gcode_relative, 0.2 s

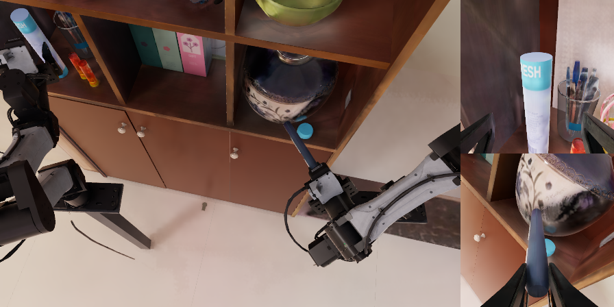R 46 -195 135, 89 34 -32, 45 -77 44, 20. L 307 511 208, 94 34 -4, 34 -94 0, 76. Camera -253 0 918, 39 1 -92, 3 -100 0

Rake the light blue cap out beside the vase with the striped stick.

T1 G91 G1 X-0.2 Y0.5 Z0.1 A0.0 B0.0 C0.0 S0.0
